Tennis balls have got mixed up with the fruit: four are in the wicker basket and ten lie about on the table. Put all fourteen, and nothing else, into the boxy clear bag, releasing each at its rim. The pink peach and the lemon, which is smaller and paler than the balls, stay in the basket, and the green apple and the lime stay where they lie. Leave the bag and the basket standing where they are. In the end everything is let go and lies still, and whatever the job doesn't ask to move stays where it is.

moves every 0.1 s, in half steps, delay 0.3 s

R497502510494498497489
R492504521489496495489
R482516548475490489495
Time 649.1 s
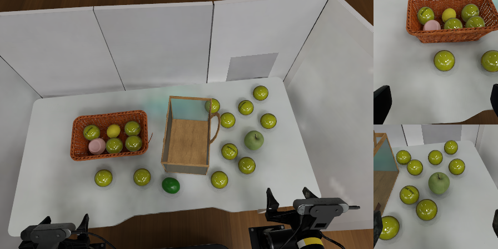C564 R570672281494548588600507502100 L416677263495562578600502505100

R474520571465484486500
R470534589459480485500
R469544595457480487500
R469566595457480487500
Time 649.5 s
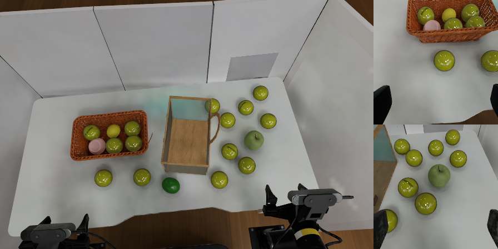C564 R568676286493561579600503506090 L416677263495562578600502505100

R471582591455480489500
R476602584455482491500
R477616576455480493500
R483628560456482495500
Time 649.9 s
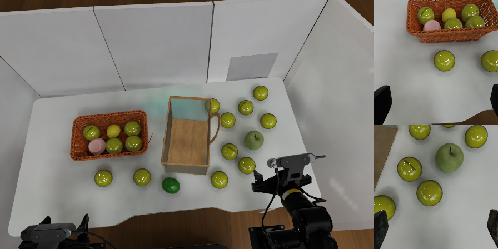C564 R564687301492582557599499516090 L416677263495562578600502505100

R489634547456484495500
R493606529468490496500
R495574522480494498500
R498536516492496499500
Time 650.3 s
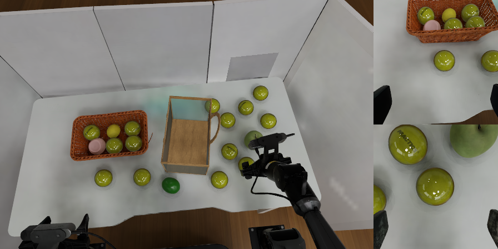C564 R561710309491596528596502527090 L416677263495562578600502505100

R498514514
R499502512
R501498510
R501498510
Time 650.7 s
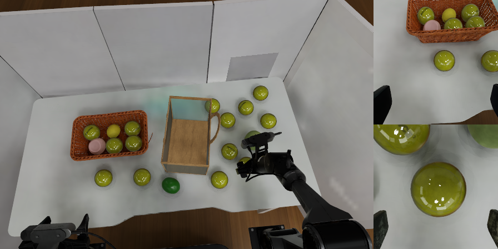C564 R560719311491598518595503530090 L416677263495562578600502505100

R501498508
R501500508
R502500504
hold
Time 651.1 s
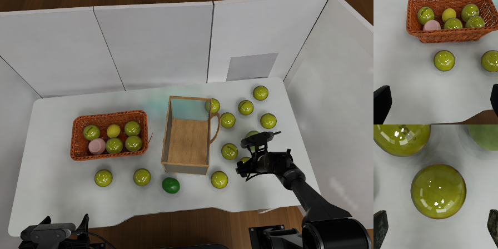C564 R560719311491598519595503531090 L416677263495562578600502505100

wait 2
R494528497498500500500 L500500504498500500489
R488556497496498500500 L501498510496500500489
R486572500 L501498524490502497495
R488576501 L502496538484502496500
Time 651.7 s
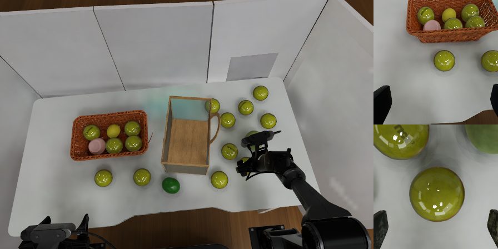C564 R560720312491598519595503530090 L416677263495562578600502505094

R492558501498498500489 L502496555482502496500
R494542501498498500489 L501494564482502496500
R494526497498498500466 L502500571481502494500
R495518493498498500471 L504504573481502494500
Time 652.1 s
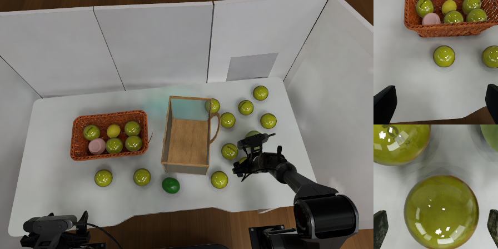C564 R559731314491598518595504530085 L416679267496570571600502504089

R502488484502500500485 L506514573481502492500
R509466477504502500488 L508520573481500492500
R500426462510496499488 L508530573481502492500
R489394452516490500488 L506536573481500494500
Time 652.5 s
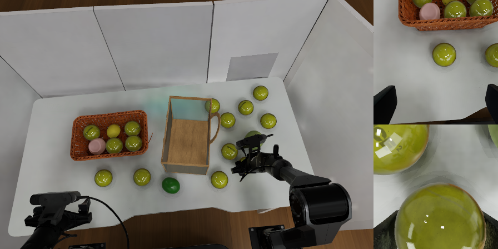C564 R558733314491598518595504530063 L416682277498580560600500504089

R461368455522476501490 L504546569480500496500
R438354463524464499490 L506552567479498494500
R415360470524454499490 L507562563479498494500
R400366476524450501490 L507568559478498495500
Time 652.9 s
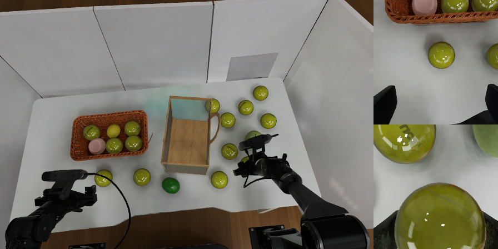C564 R556717310488595529594501534063 L416690287501588547600497503089

R385384483520448500490 L508576553478498495500
R377398488516448500490 L509582547478498495500
R367410497514450500490 L508582539480498496500
R363418504512454499490 L508576533482498496500
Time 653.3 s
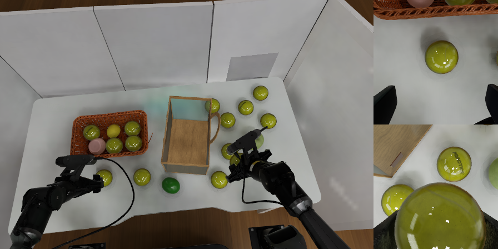C564 R540695308477590537580496560063 L416703295502595531600496505089

R355434516510460497490 L509556525488498497500
R350446525508466497490 L508538519492498497500
R359486552506476497490 L506518517
R371520574504486496490 L506506515
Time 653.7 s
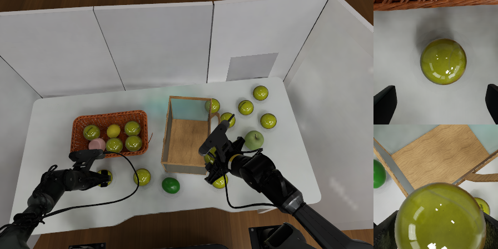C564 R515680310466587536560491579063 L417716299503598518600496506089

R425564590503500494490 L507500513
R468588599503510494490 L507498513
R497574576501512494490 L505498513
R506552555500510496490 L505498513
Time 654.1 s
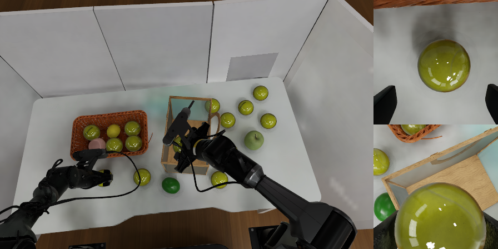C564 R494683321464587533552489585063 L417719299503599516600496506089

R503518529 L505498509
R500498516 L503500506
R499488510506500503490
R499488508
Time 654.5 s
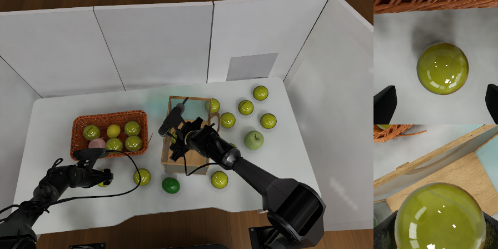C564 R494696330470590533556489582063 L417719300504598517600495506089

R499488506
R500490504
R500490504
R500492502
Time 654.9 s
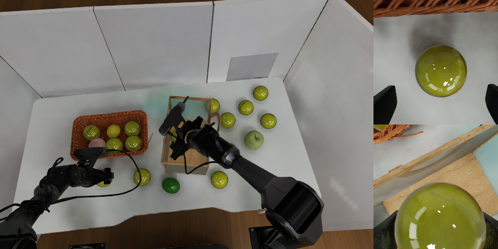C564 R494696331469589533556489582063 L417719301504598517600495507089

R500492502
R500494500
R500496500
hold
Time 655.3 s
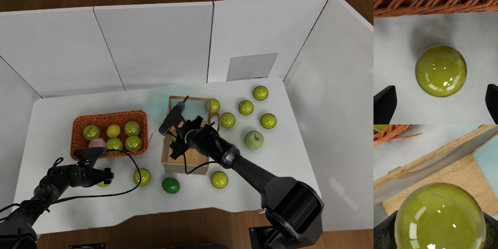C564 R494695331469589534556488582063 L417719301504598517600495507089

hold
hold
R502492496500500500525 L502526496
R505484493500500500525 L505552494496502500500
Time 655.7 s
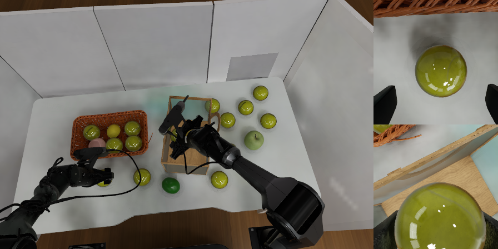C564 R494695331469588535556488582063 L417719301504598517600495507089

R500480484498498502516 L506568497
R493482473 L504572496
R496474461490498503500 L504556498498504502488
R500462450487500505500 L502540496498504502488
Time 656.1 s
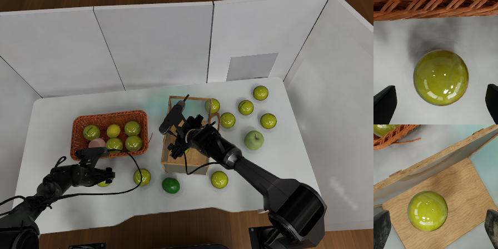C564 R494692331467587536556487582086 L418725302504599517600494507089

R510448435481502508500 L501526492498502500467
R515442423477504509500 L501520490498502500472
R536462414471508509500 L508490483500504500486
R555484408467512506500 L515466476500508502486
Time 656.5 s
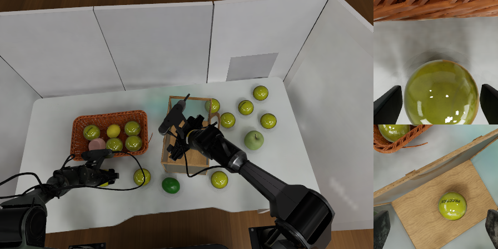C564 R494684326465587534556491582086 L418732303504598517600495506064

R569516409465514506500 L542420481508518501486
R576538414465516504500 L566382489516526500490
R573556430467518504500 L587364494520532498490
R569564442469520506500 L599360501522534499490
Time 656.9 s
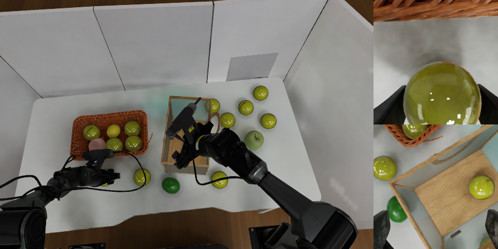C564 R501677313460588526561505579086 L422727303505598520600494503064

R568572451471524505500 L608364508525534497490
R565576459471524505500 L613368515525532495490
R564580467473526505500 L620382526521530492490
R562582471475526505500 L623394532517528492490
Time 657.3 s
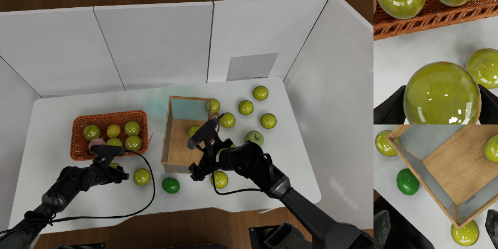C564 R514685303460590517571518568086 L439704304513594531598492483064

R561588475473528503500 L632408541515526492490
R561592477474528501500 L639422548515524492490
R558594483476528501500 L649452555513522491490
R556596486478528501500 L658476560513520491490
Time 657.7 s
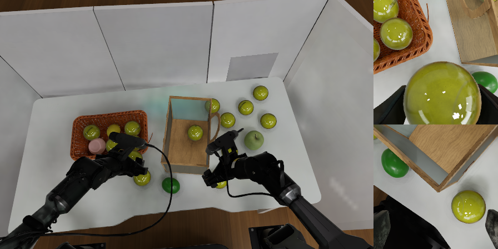C564 R525697299461591512580527553086 L461685310525589539593489466064

R540586501482522500500 L643528553511518493490
R527576511486518500500 L630564545511516493490
R513558510490510501500 L589568528509510495490
R504546502492506501500 L558554517507506495490
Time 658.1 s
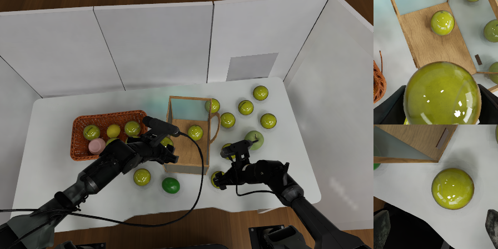C564 R535711298462592510588532536086 L487682319534585540588487454064

R499530492492502501500 L527520511504502496490
R499520488492500501500 L511502507504502496490
R500516486492500501500 L502494504
R498516484492500499500 L501492506
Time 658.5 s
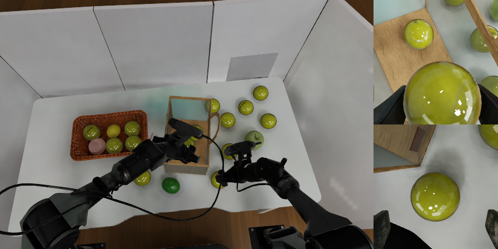C564 R537717301463592511589532531086 L499694323537584539585485450064

R498516484490500499500 L500492504
R498514484490500501500 L500492504
R500512484492500501500 L498494504
R498508486494498501500 L498494504
